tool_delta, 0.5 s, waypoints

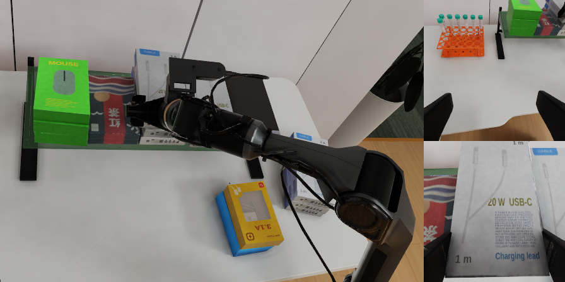R 103 649 567, -10 73 67, 99 -1 15, 91. L -145 592 180, -9 53 84, 99 -6 15, 100. Camera 859, 23 76 60, 96 -29 0

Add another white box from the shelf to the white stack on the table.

R526565451508500490480 L500500500
